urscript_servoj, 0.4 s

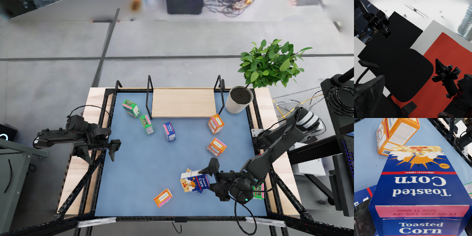R joints 45 91 51 -3 39 -14, -204 -103 146, 4 85 -53, 74 33 59, 69. L joints 3 0 1 25 59 -65, -141 316 266, -83 -51 23, -26 72 65, 80. Camera -252 15 920, 41 0 -91, 0 -100 0
servoj([0.7771, 1.5958, 0.8910, -0.0516, 0.6769, -0.2393]) # right
rq_move(35) # right
servoj([0.0532, -0.0004, 0.0152, 0.4282, 1.0275, -1.1299]) # left
rq_move(0) # left

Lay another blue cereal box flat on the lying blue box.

servoj([0.8705, 1.7228, 0.8842, 0.0756, 0.8955, 0.0901]) # right
rq_move(48) # right
